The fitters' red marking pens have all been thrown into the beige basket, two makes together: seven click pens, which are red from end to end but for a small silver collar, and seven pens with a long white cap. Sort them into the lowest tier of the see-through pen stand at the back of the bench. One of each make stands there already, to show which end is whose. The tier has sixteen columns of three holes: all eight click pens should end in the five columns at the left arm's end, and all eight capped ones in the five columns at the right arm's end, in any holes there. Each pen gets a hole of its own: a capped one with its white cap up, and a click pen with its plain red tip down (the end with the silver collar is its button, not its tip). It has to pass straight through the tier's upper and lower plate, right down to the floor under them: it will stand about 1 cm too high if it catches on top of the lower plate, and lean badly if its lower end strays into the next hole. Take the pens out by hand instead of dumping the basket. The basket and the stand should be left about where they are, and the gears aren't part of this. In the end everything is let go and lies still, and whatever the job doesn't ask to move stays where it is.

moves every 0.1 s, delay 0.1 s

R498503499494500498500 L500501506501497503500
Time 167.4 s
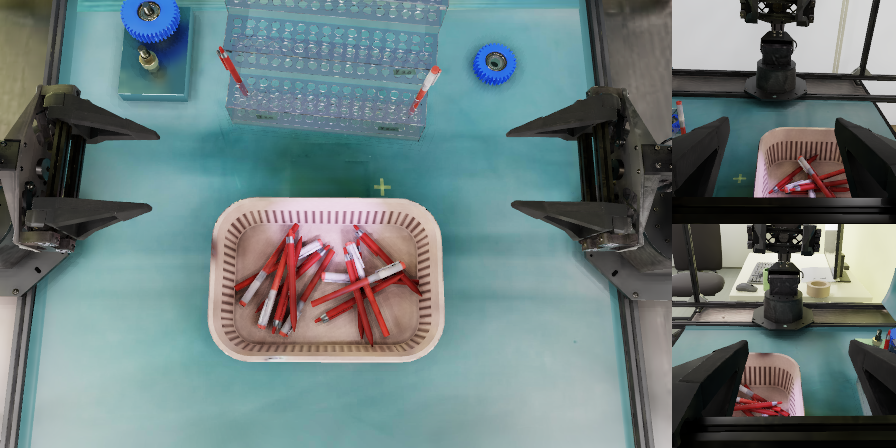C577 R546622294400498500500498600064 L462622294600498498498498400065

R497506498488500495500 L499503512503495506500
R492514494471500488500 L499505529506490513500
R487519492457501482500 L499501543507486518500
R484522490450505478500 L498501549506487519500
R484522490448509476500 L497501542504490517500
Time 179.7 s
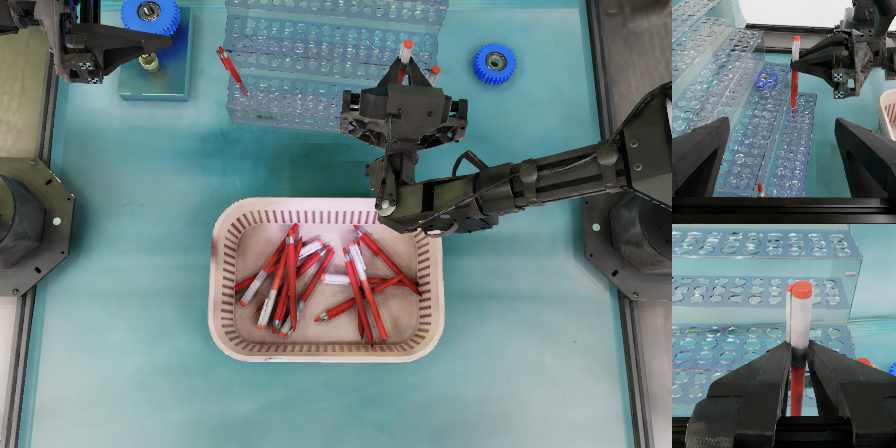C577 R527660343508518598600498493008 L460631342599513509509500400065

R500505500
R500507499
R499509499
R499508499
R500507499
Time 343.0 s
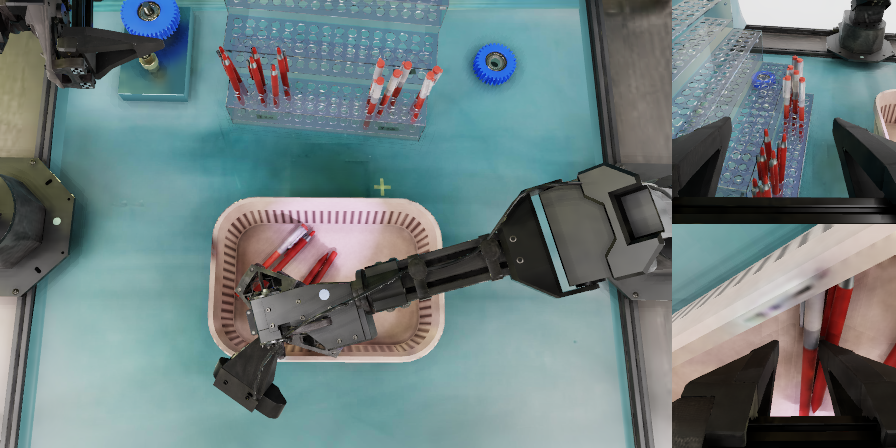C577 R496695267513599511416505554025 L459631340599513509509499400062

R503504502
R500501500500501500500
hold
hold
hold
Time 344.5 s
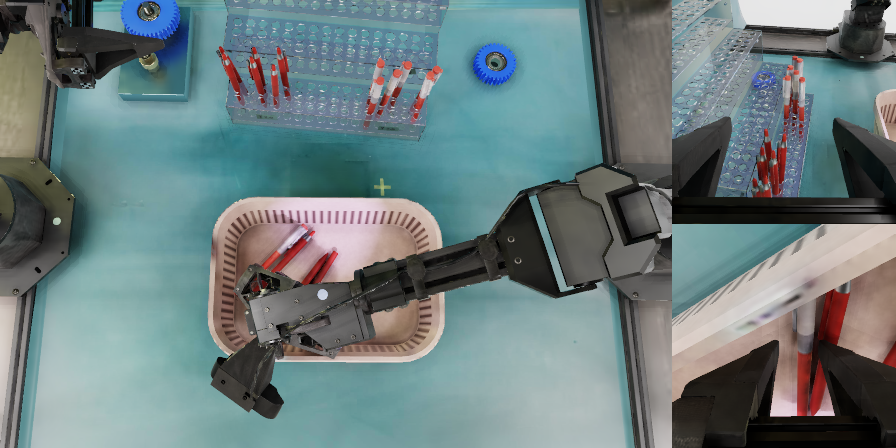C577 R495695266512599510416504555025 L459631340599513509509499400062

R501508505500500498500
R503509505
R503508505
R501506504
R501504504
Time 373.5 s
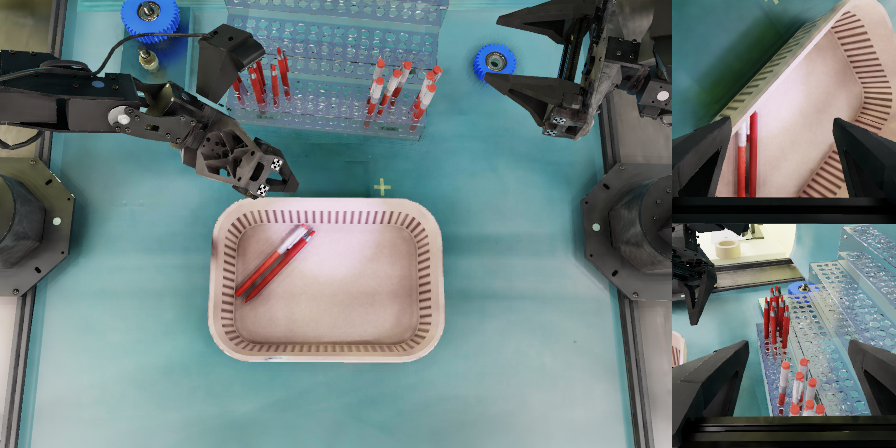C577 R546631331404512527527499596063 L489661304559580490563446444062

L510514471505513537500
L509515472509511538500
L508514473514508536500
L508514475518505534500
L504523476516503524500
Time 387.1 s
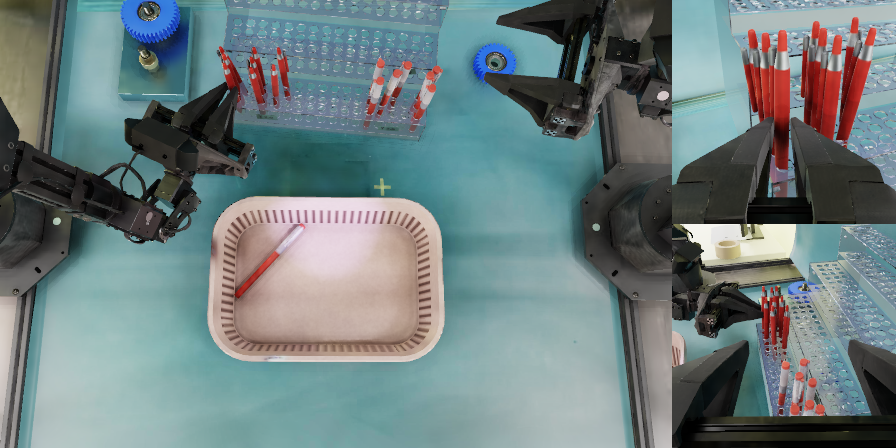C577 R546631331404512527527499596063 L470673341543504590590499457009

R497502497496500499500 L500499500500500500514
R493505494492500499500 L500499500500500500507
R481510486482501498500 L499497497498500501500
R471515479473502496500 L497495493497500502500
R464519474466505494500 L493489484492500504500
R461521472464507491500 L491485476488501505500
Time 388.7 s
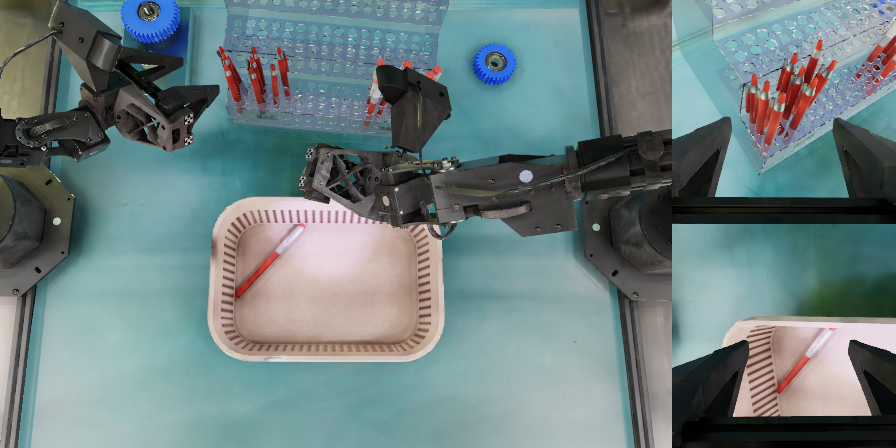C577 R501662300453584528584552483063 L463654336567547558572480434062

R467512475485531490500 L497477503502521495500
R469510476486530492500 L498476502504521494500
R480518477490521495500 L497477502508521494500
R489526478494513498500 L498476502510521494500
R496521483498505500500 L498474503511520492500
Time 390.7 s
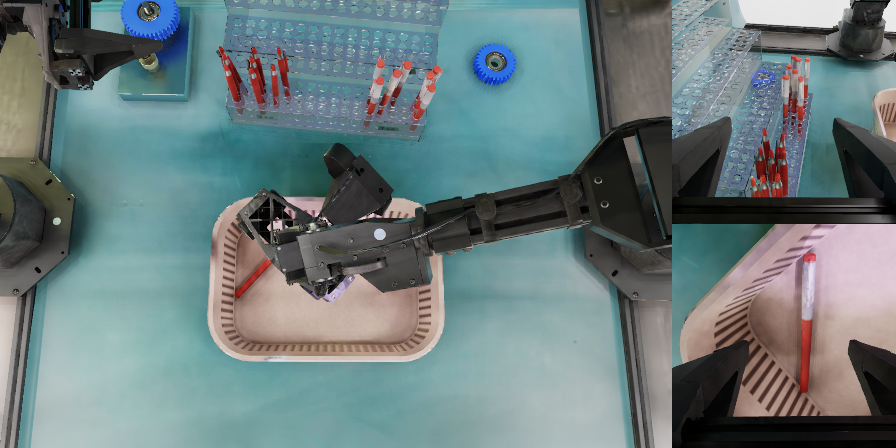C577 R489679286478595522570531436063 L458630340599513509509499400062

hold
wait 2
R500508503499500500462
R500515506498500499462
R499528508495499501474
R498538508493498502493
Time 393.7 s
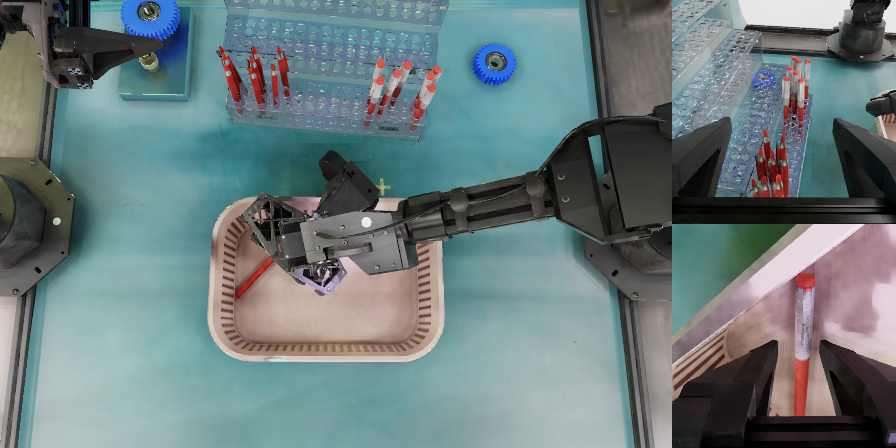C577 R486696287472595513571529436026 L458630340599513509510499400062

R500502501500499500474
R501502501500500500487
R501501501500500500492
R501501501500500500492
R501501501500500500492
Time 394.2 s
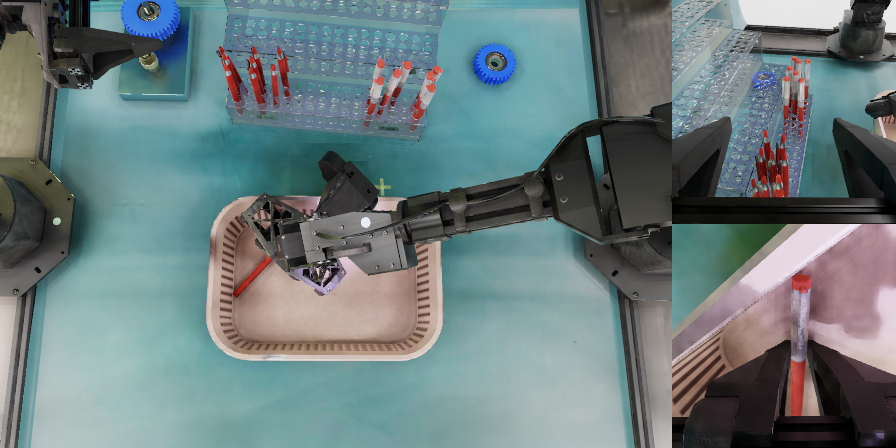C577 R485696287472595513571529436009 L458630340599513509510499400062

R501498501
R501497502
R502494497
R503491494
R505491484
R507491476
R506493472
R506496471
R504496479
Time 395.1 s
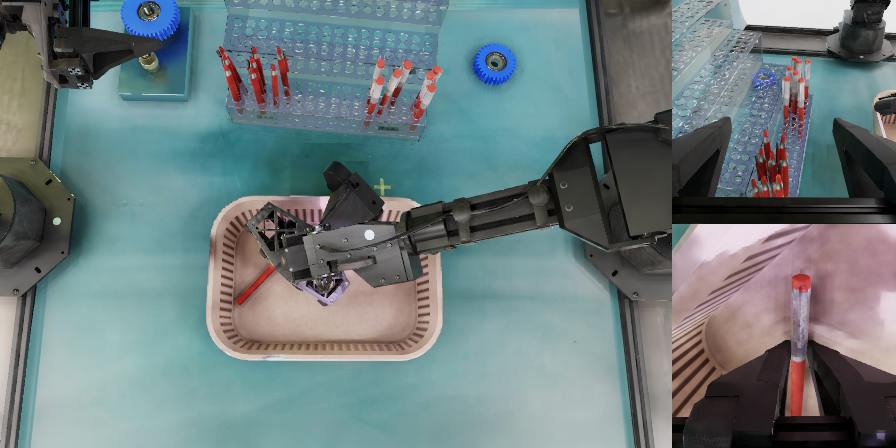C577 R487696283473595513570529435009 L458630340599513509510499400062

R503496485
R502496488
R502496488
R502496488
R502497488
R502497490499498500517
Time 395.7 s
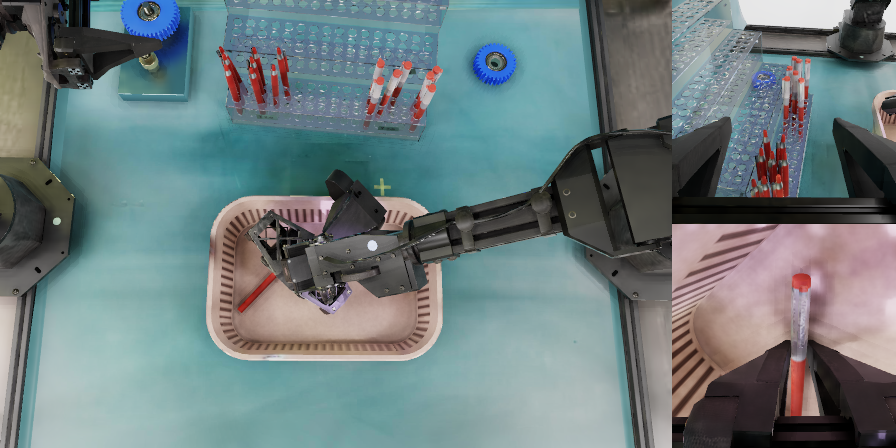C577 R488696281473595514570529435009 L458630340599513509509499400062

R502497492499499500517
R501497495499499500514
R501498496
R501499497
R500498497
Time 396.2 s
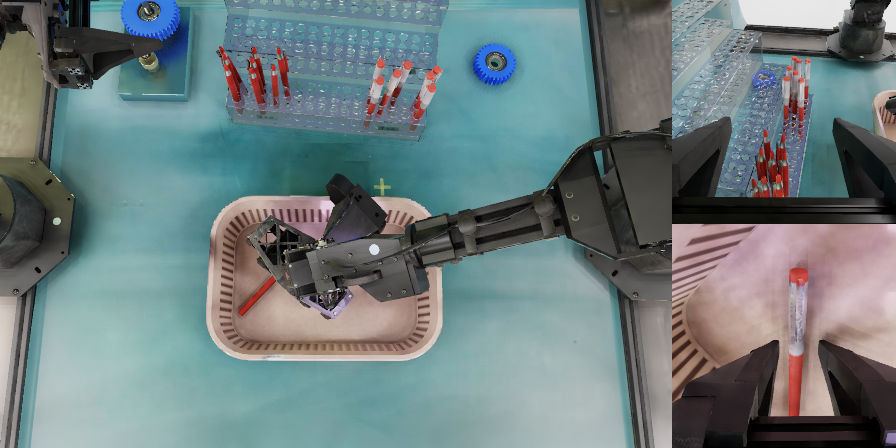C577 R488696280472595512571529435024 L458630340599513509510499400062

R500498499
R497499501499500499500
R495501503497501498500
R495501503491502496500
R494501505487502494500
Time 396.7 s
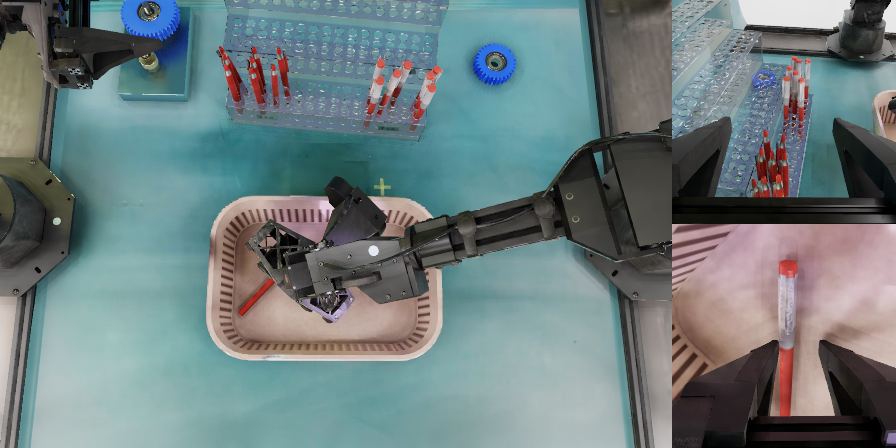C577 R488696277475596509572525436025 L458630340599513509510499400062

R495505508484503492500
R495508509484503491500
R496509509487503494500
R495507508491503496500
R498505506495502498500
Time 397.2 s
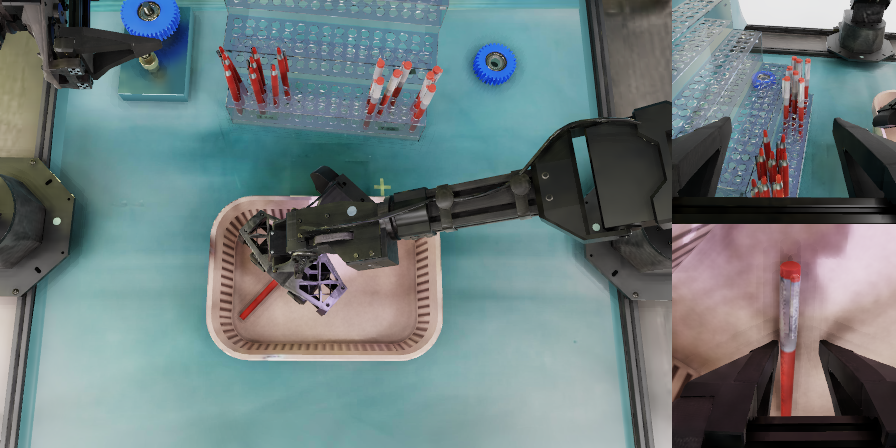C577 R488697276485598489574504433025 L458630340599513509510499400062

R501504504
R501504504
R500504506
R501504506
R501504507
R500503506
R500504506
R500504506
R501504507
R501504506
R500503506
R500504506500501499475
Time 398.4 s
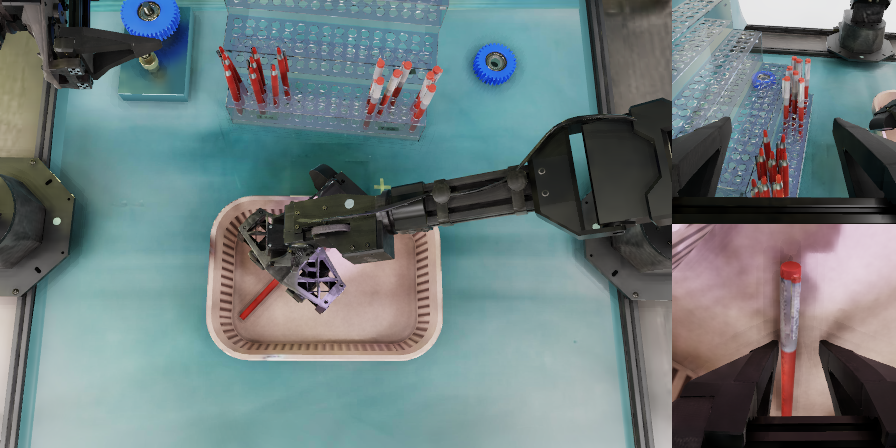C577 R488697276486598486574501433025 L458630340599513509510499400062

R501505506500501499475
R499504507500501499487
R500504507500502499493
R500504505500501499493
R500504505500501499493
R500500506
R500496505
R500481506
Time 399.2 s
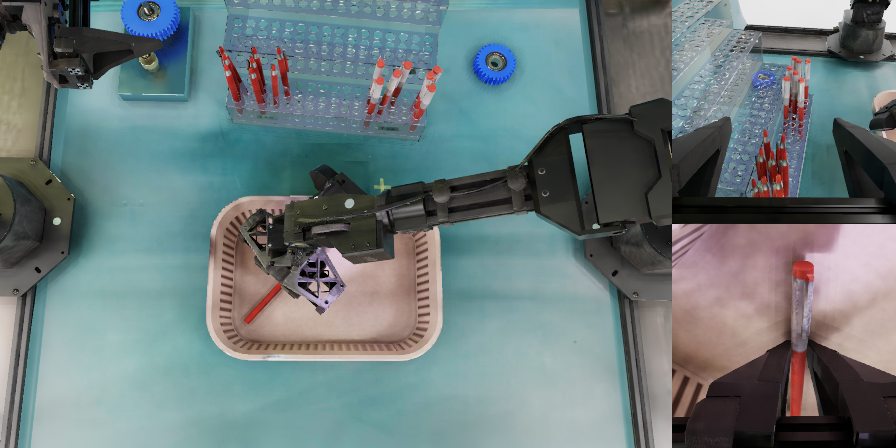C577 R488697276486598486574500433008 L458630340599513509510499400062

R500467506
R499444506501501501493
R496422505502500504493
R505418517513495505493
R515422529524490505493
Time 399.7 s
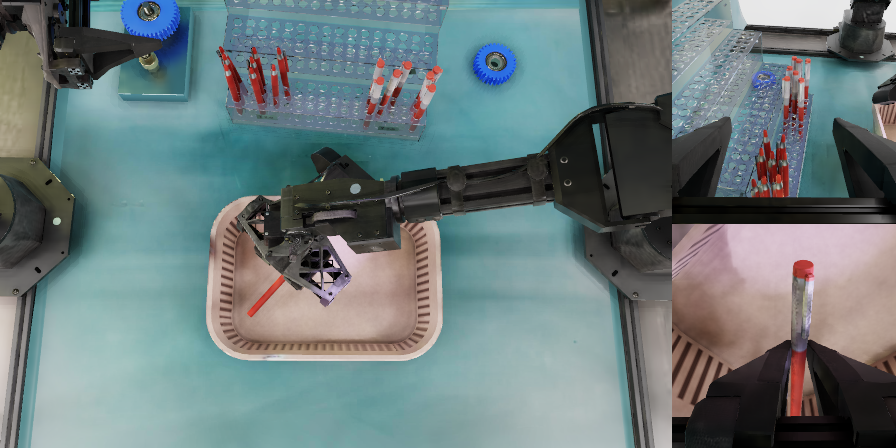C577 R491683279491599489575500434008 L458630340599513509510499400062

R526430539535486503493
R534438543541484501493
R540448547547483496493
R542455552551482492493
R543463555553483486493
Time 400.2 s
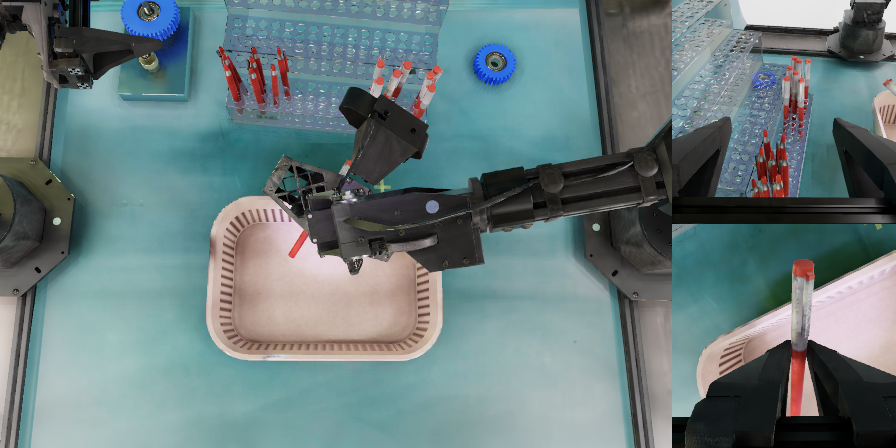C577 R502661295489593534586526456008 L458630340599513509510499400062

R542466554554483483493
R540475551553484479493
R537482548552484476493
R527495541541487479493
R519504536530490484493
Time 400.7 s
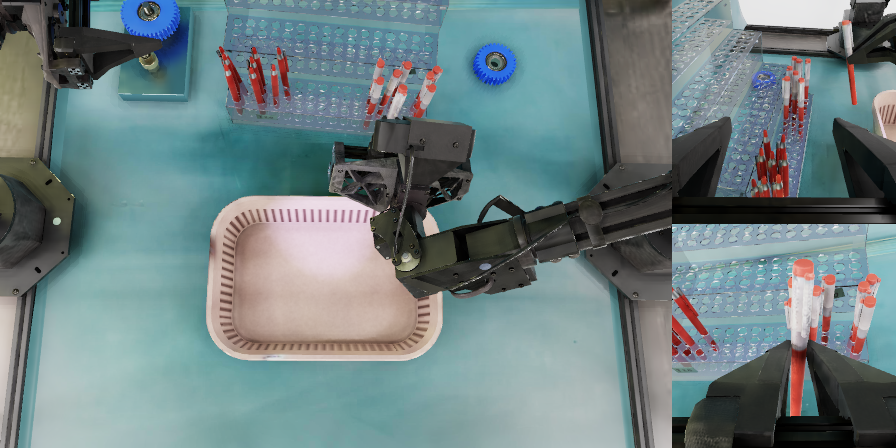C577 R522652321494539592599512501008 L458630340599513509510499400062

R508512528517494491493
R503517523508498496493
R499514514503499499493
R499508508
R499503504
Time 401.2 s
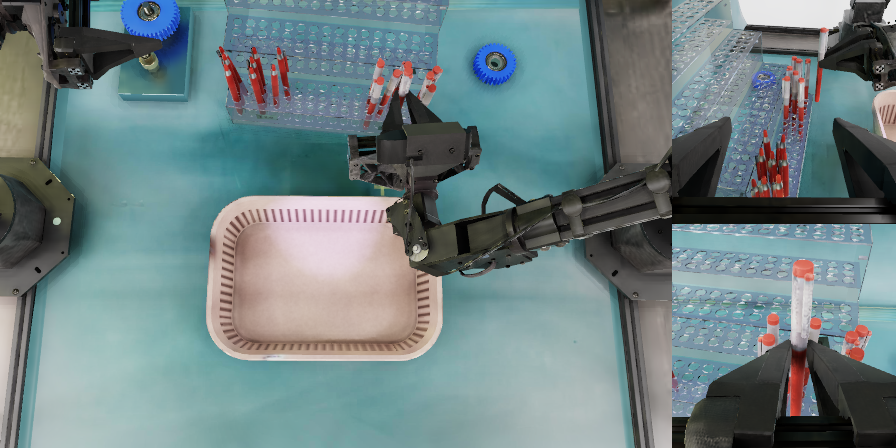C577 R526657330491522597600499510008 L458630340599513509510499400062

R499502503
hold
hold
hold
hold
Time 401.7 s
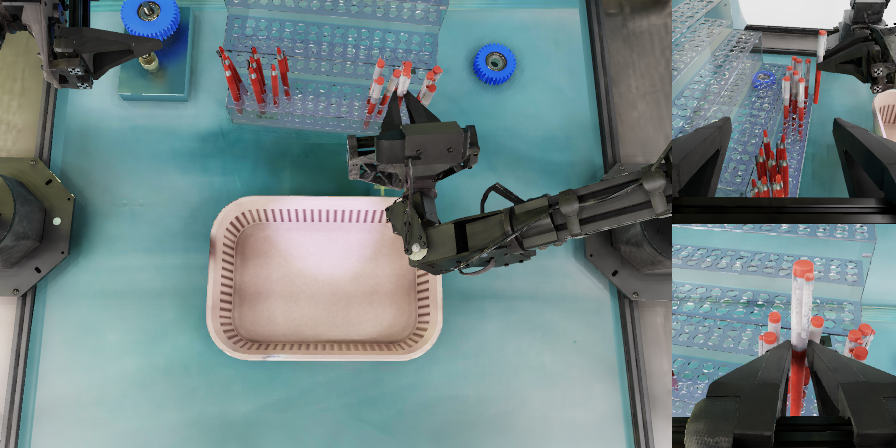C577 R525657331490522597599499510008 L458630340599513509510499400062

hold
hold
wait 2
R501500502
R502502505
R503503507
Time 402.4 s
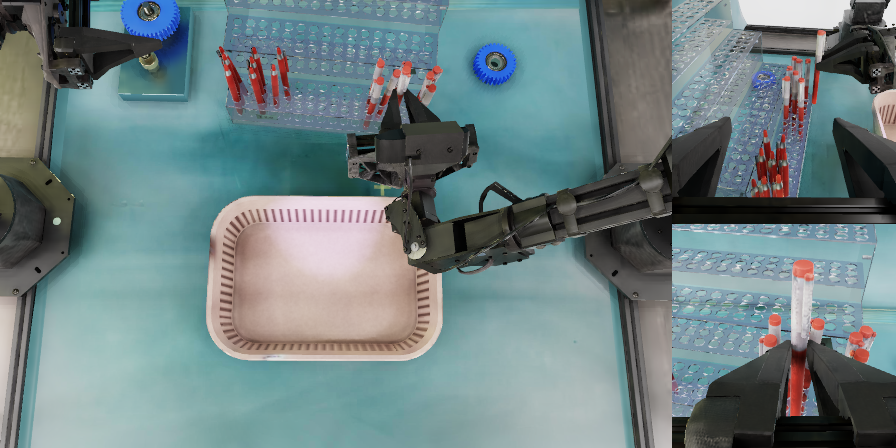C577 R525658331490521597600500510008 L458630340599513509510499400062

R502504508
R501502505
R501503505501500500493
R501505505
R501506505
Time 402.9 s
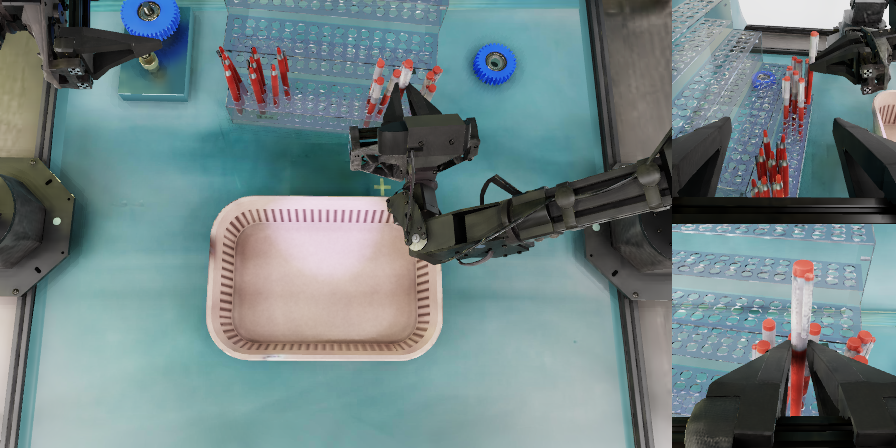C577 R526659334491520597600500509008 L458630340599513509510499400062

R501507504
R501505503
R501503501
hold
hold
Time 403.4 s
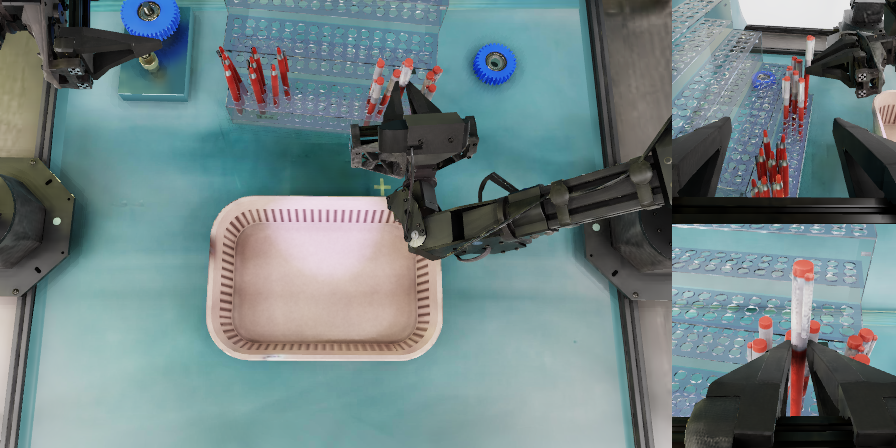C577 R527661335491520598600500509008 L458630340599513509510499400062

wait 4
R499502499
R500504500
R500507500
R500508500
R500508500
R500508500
R500507500
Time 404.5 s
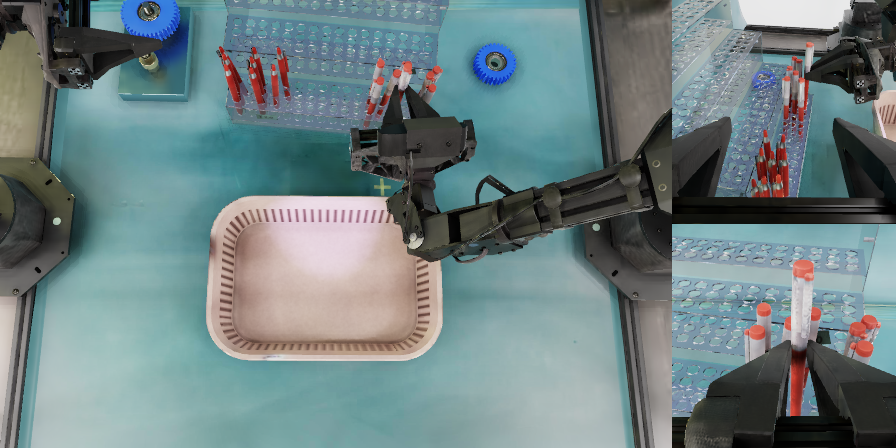C577 R527663335491520598600500509008 L458630340599513509510499400062

R500507500
R500508500501500499493
R500507500
R500507500
R501507500
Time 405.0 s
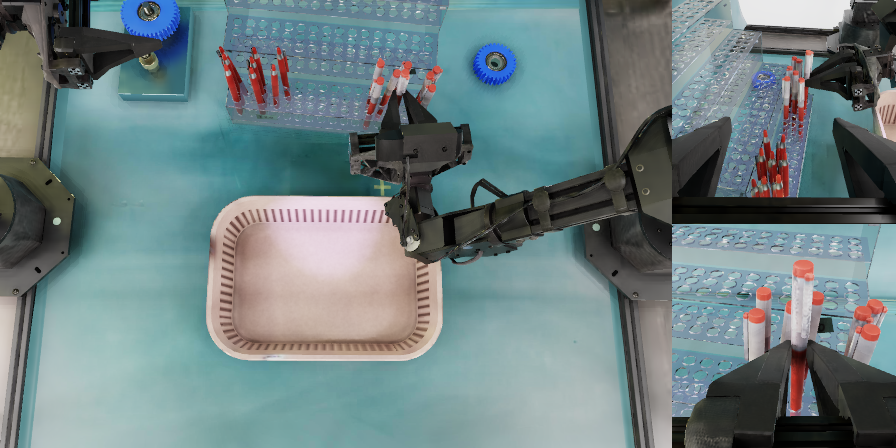C577 R527667335491520598600499510008 L458630340599513509510499400062

R501506500
R501507500
R500508499
R500507499
R500507499
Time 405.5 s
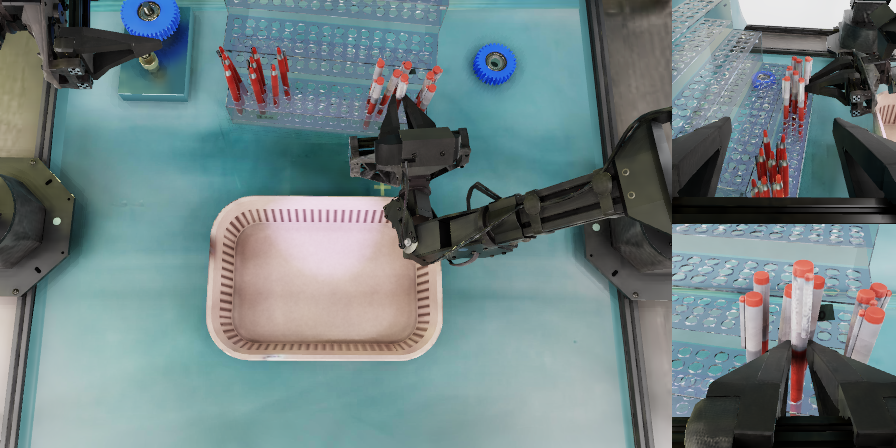C577 R527670335491519598600499509008 L458630340599513509510499400062

R500507499
R500507499
R500507500498499500493
R500507501497499501493
R500507501497500501493
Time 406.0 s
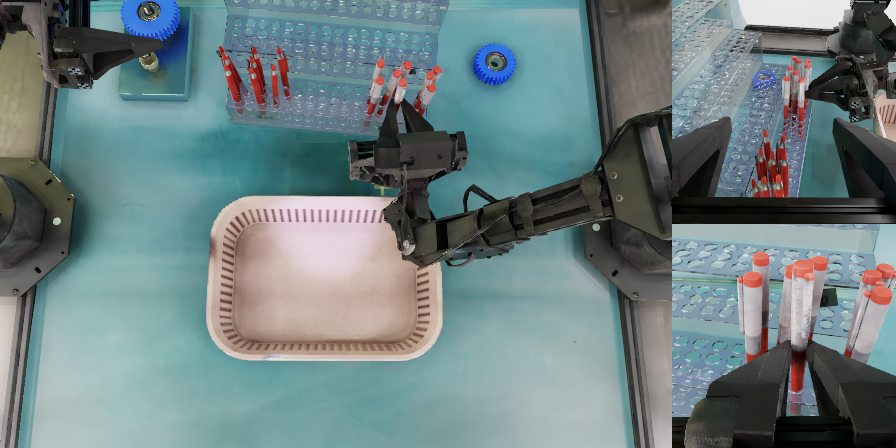C577 R527673335490520597599499510008 L458630340599513509510499400062

R500504501
R501502501
hold
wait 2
R500499501500500500514
R500499500500500500508
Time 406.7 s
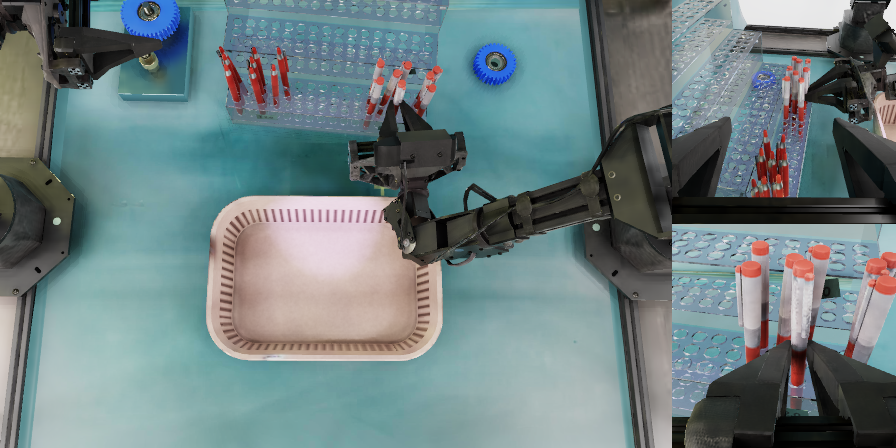C577 R527675336490522597599500510009 L458630340599513509510499400062

R500499500500500500505
hold
hold
hold
R500497496498500500500
R501495493496500499500
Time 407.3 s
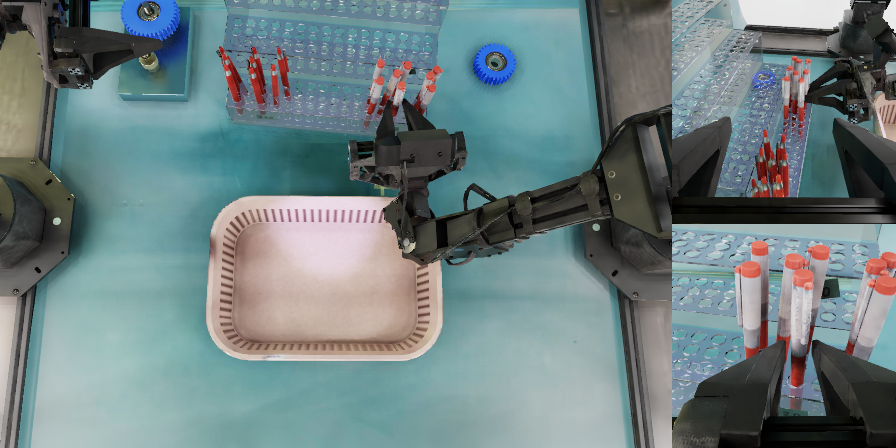C577 R527675336490522597600500510016 L458630340599513509510499400062

R501487482491499500500
R501481473486498500500
R502475474482491501500
R504473479480484501500
R507472488481479503540
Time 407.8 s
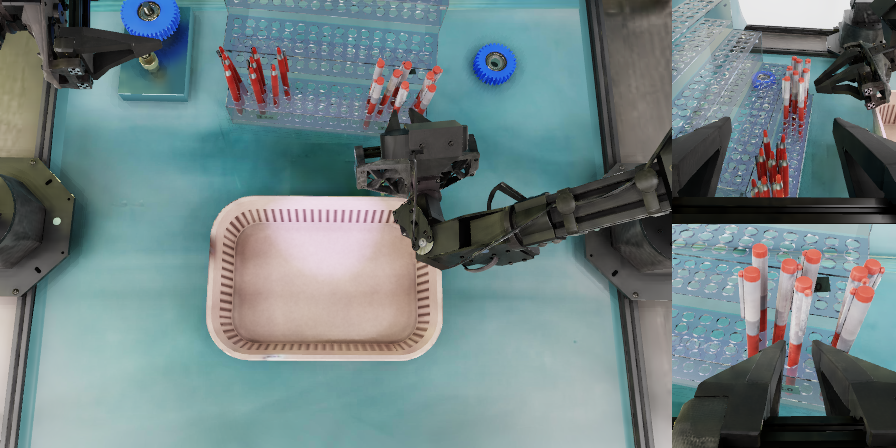C577 R528669329487539591599499515016 L458630340599513509510499400062

R508472492482477505540
R509470494484475507536
R510470495486474508517
R511470493490470510506
R512470493493469511500
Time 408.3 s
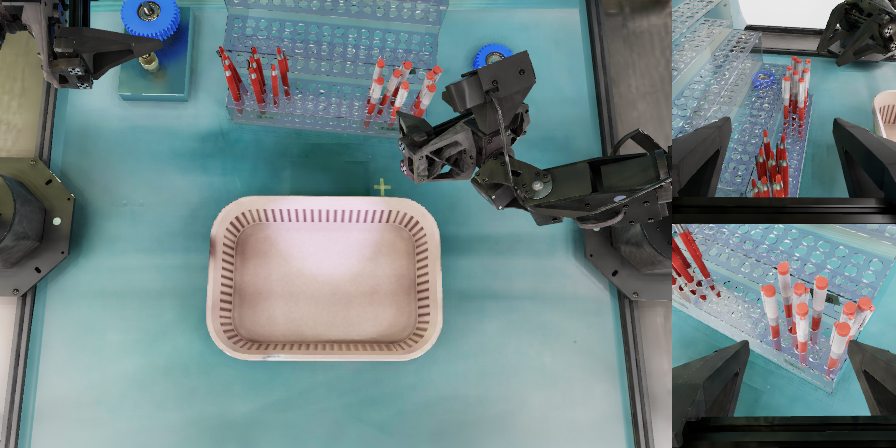C577 R532656326453556568586514549063 L458630340599513509510499400062

R512469492499468512500
R512469491503468514500
R513471492509470515500
R513472494512473515500
R512477501516479513500
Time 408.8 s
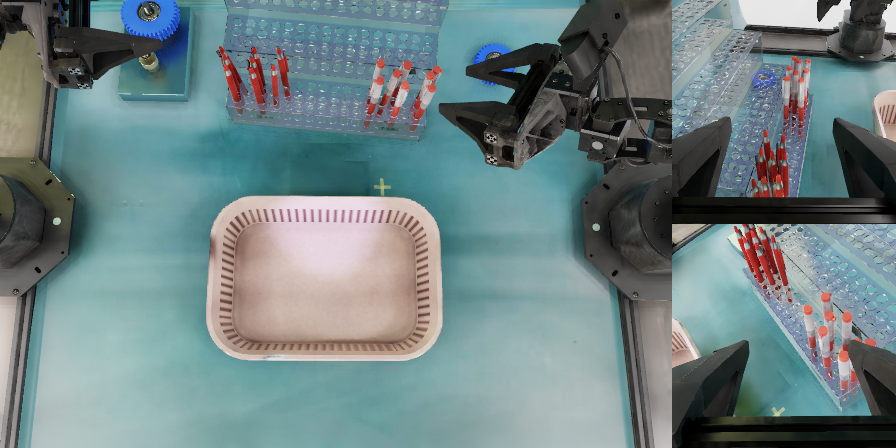C577 R539641324418541540552524582063 L458630340599513509510499400062

R511482507517483510500
R511484513517488511500
R511486516517490511500
R508489513512493509500
R504492509508495506500
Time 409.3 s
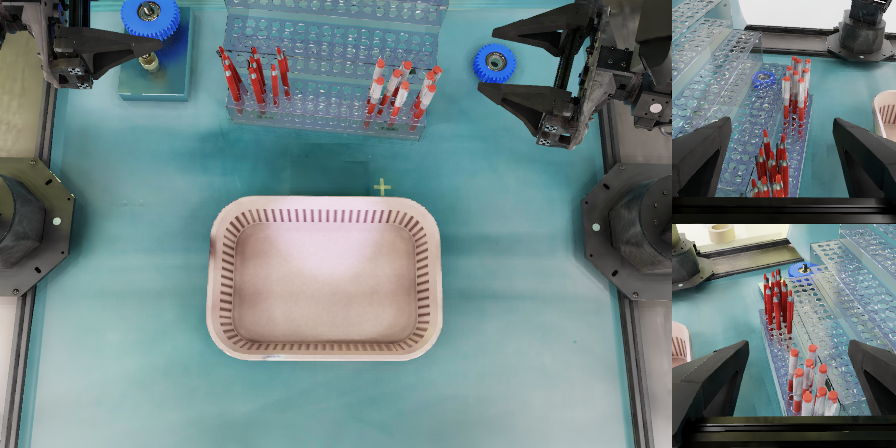C577 R546632330406517529530503595063 L458630340599513509510499400062

R499498502503497503500
R497501500
R497503500
R497503500
R496502500
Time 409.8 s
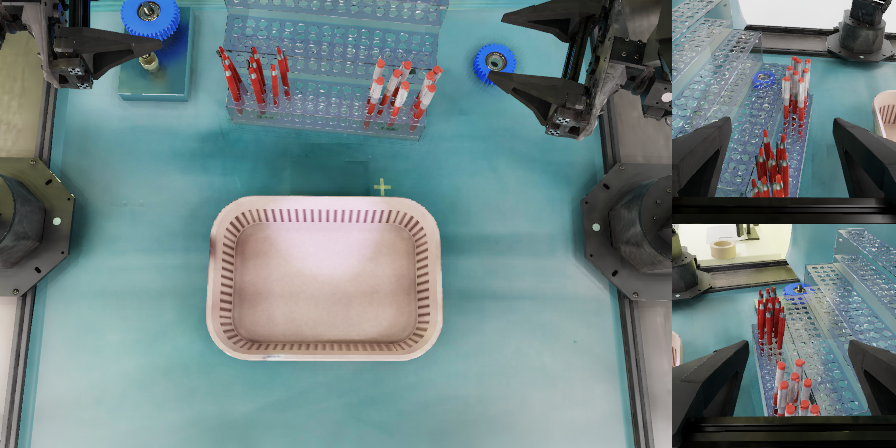C577 R547630331405511528528497596063 L458630340599513509510499400062

R496503499
R497502500
hold
hold
hold
